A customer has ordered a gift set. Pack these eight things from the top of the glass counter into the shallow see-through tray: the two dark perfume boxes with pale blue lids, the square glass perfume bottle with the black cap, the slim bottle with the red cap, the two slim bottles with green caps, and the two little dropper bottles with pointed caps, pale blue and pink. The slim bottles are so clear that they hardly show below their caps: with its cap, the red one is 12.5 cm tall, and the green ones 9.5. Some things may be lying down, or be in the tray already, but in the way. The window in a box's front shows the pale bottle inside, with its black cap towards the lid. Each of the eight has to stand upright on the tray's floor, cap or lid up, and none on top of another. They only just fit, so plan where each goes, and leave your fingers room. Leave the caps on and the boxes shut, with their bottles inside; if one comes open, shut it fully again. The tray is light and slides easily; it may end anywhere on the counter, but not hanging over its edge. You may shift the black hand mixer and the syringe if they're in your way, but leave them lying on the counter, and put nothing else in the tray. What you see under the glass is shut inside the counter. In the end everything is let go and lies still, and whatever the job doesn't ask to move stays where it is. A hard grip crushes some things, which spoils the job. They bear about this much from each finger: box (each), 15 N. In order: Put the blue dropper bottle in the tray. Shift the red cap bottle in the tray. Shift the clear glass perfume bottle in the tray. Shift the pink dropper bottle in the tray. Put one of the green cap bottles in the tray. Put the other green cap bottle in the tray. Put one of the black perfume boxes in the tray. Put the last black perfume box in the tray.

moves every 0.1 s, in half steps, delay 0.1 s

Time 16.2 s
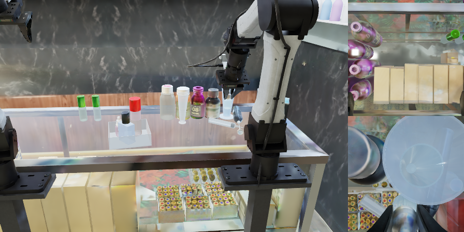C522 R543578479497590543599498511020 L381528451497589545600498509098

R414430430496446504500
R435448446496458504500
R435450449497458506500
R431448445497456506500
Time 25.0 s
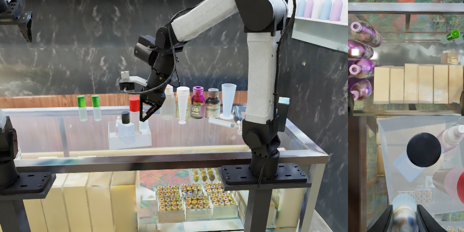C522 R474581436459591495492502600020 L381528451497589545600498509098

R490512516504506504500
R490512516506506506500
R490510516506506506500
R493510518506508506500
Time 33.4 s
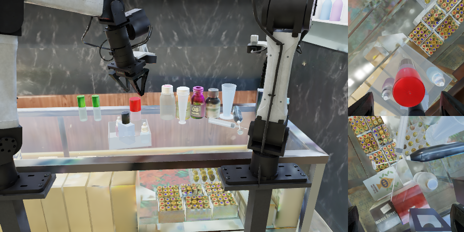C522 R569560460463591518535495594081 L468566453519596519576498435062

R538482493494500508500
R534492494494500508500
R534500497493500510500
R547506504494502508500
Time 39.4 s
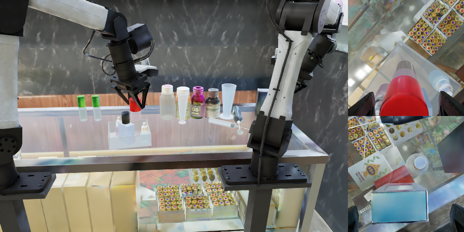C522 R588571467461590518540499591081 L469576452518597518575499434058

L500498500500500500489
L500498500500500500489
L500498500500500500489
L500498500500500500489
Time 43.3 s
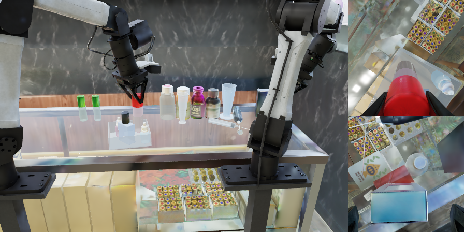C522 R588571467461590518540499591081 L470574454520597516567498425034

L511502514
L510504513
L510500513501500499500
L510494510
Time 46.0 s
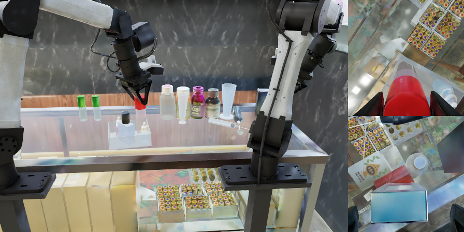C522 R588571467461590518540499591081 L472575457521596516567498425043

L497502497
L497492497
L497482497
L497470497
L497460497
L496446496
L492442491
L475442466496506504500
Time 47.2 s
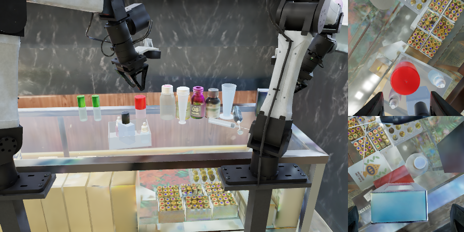C522 R588571467461590518540499591081 L470562454525595520564499423044

L442512408490522510500
L461510426493520507500
L480520452494514506500
L492532469496510504500
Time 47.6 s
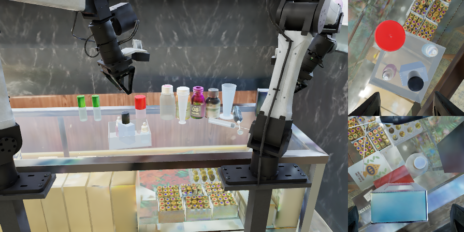C522 R588571467461590518540499591081 L462562444524596516557499418049

L497540480496508504500
L506532489499506501500
L510522496501506499500
L511518497
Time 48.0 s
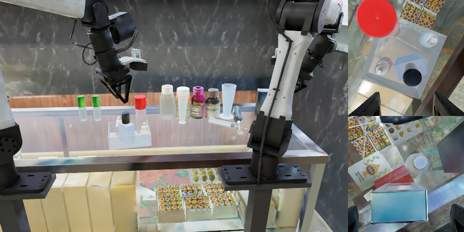C522 R588571467461590518540499591081 L461568441522597513555499417049

L510522496
L510522493
L510522493
L510520493
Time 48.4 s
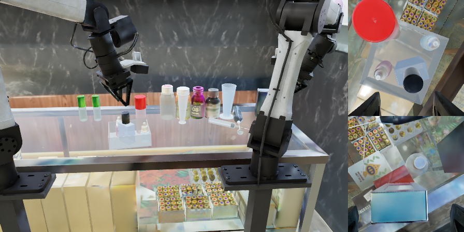C522 R588571467461590518540499591081 L461570441522597513555499416049

L509516494
L507512493
L506512492
L504510490
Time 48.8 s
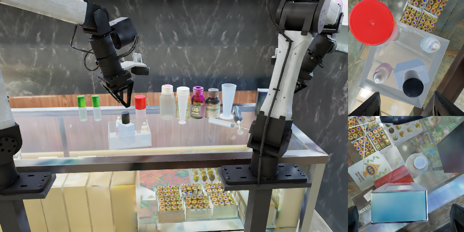C522 R588571467461590518540499591081 L462571442523596514555499416049

L504512490
L504510490
L503510492
L501508496
L499508499
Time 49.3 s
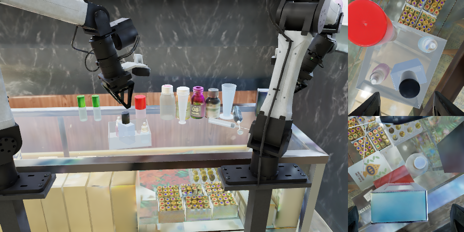C522 R588571467461590518540499591081 L462572441523596514554499416049

L500506500
L500504500
hold
hold
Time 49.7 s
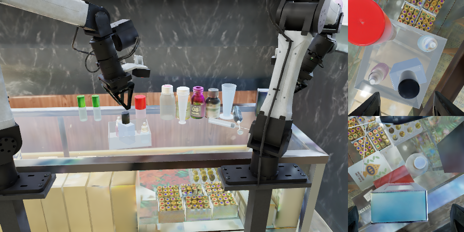C522 R588571467461590518540499591081 L462572441523597513553499415049

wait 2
L503508497
L506518494501502499500
L504530496
L504532499
L506520506
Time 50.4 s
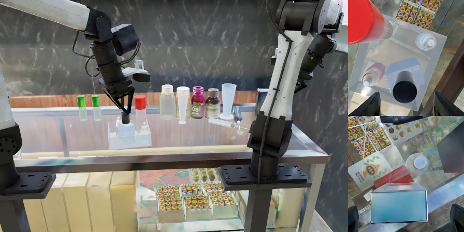C522 R588571467461590518540499591081 L462576439522597512553498415049

L507516507
L506514506
L504518504
L503512503
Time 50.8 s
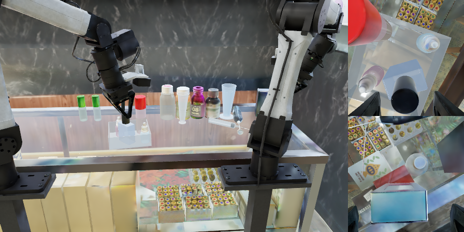C522 R588571467461590518540499591081 L463579440523597512553499415049

L503514503
L503514503
L503512503
L501510501
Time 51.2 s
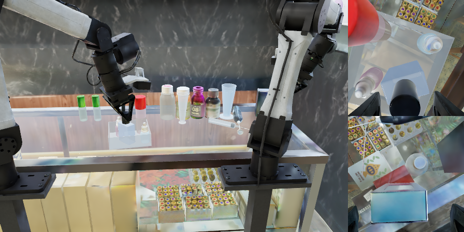C522 R588571467461590518540499591081 L463582440523597513553499415049

L501508501500500500500
L500506500
hold
hold
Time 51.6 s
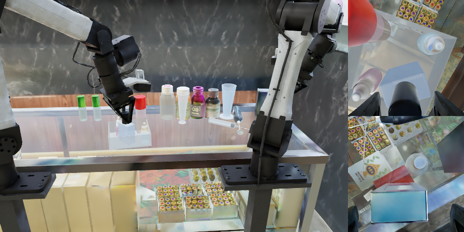C522 R588571467461590518540499591081 L463583440522597512553499415049

hold
L500500500500498500495
L500500500500498500495
L500500500500500500489
L500500500500500500489
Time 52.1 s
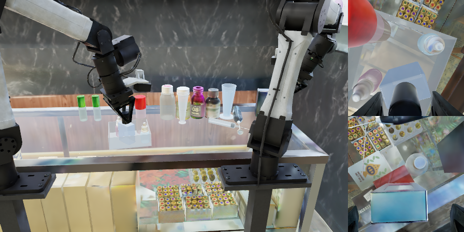C522 R588571467461590518540499591081 L463583440523597512553499415043

L500500500500500500489
L500500500500500500489
L500500500500500500489
L500500500500500500489
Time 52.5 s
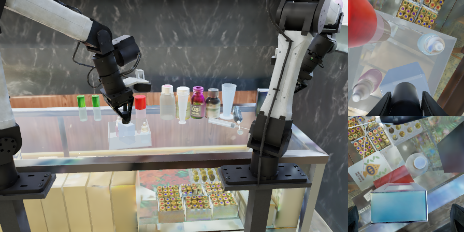C522 R588571467461590518540499591081 L463583440523597513553499415026

L500500500500500500489
L500500500500500500489
L500500500500500500495
L500500500500498500495
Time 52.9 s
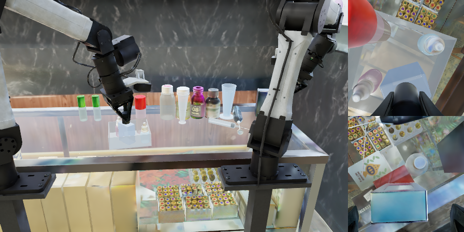C522 R588571467461590518540499591081 L463583440523597513553499415023

L500492500500500500495
L500484500500500500505
L501474501500494500500
L501462501500486500500
L501454504500472500500
L500450506501458499500
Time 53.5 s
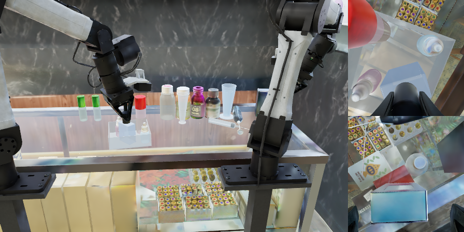C522 R588571467461590518540499591081 L463582439523597513554498416023

L496456510501448501500
L490462510503440503500
L489466514503438503500
L489474517506436503500
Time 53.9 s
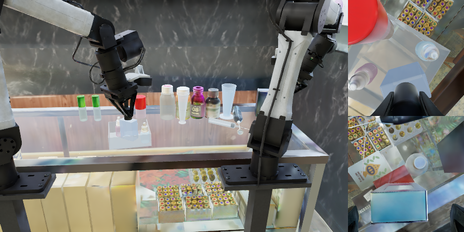C522 R588571467461590518540499591081 L465579439521597515570496429023

L487476518504436504500
L489478520504434504500
L490480521504436504500
L489484520507438504500
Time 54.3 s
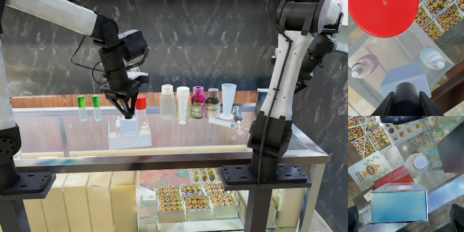C522 R588571467461590518540499591081 L464579440516597519587495451023

L489488520506444506500
L487490521506450506500
L489486520507464504500
L487482518508476506500
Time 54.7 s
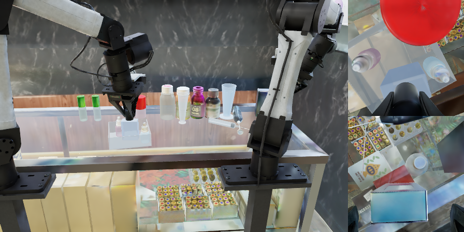C522 R588571467461590518540499591081 L464581441511597521596495472023

L487478515508484506500
L489478514508490506500
L490478513508492506500
L490478513508494506500
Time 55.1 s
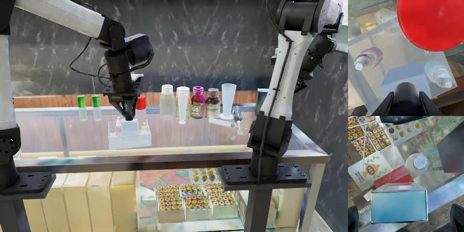C522 R588571467461590518540499591081 L464581442509597522598496478023

L491480511506496506500
L493486507504496504500
L493494501
L494500500
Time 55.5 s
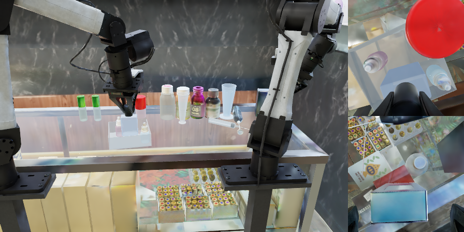C522 R588571467461590518540499591081 L463578443507596526598498481023

hold
hold
hold
hold
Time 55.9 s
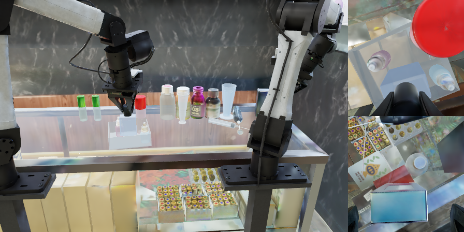C522 R588571467461590518540499591081 L463578443506596526598499481023

L503500503500496500500
L506500506500492500500
L511502509500488500500
L514504511500488500500
L513504510500490500500
L510504510500490500500
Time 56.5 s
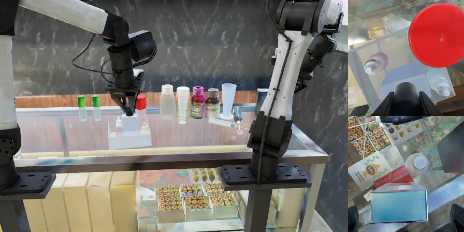C522 R588571467461590518540499591081 L464578444505596526599499486023

L511504511500490500500
L510504510500490500500
L513506507500492500500
L514506506500494500500
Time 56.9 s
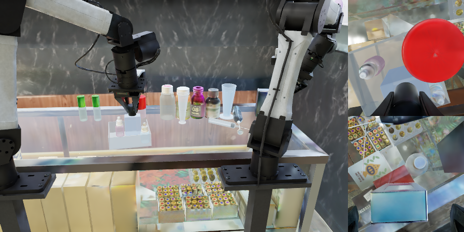C522 R588571467461590518540499591081 L466579446504596526600498491023

L514506506
L514506506
L514506506
L514506506
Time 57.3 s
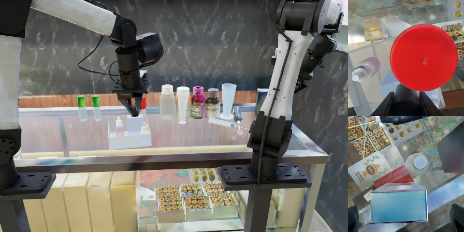C522 R588571467461590518540499591081 L467579447504597526600498492023

L517508506
L516510507
L514508506
L511508506
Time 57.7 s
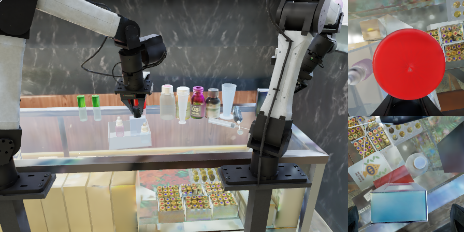C522 R588571467461590518540499591081 L469581447503597526600499492023

L511508506
L511506506
L510506507
L510502507
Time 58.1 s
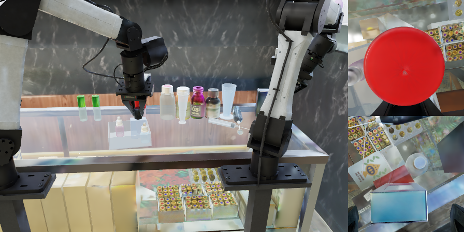C522 R588571467461590518540499591081 L470582447502597525600500493023

L510502507
L510500507
L510500507
L508500506
L506500506
L504500504
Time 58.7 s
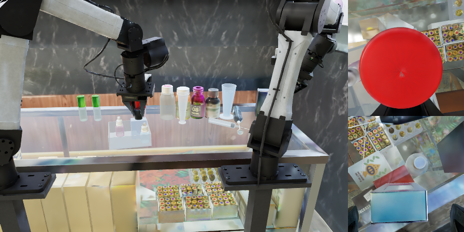C522 R588571467461590518540499591081 L470582447502597525600500493023

L504500504
L504500504
L503500503
hold
hold
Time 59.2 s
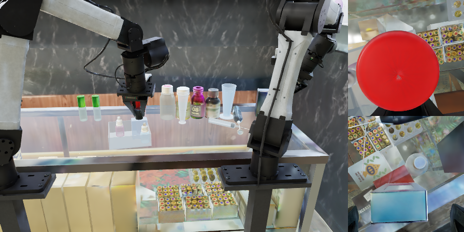C522 R588571467461590518540499591081 L470582447503597526600499493023

hold
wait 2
L499502499
L499506499
L499506499499500501514
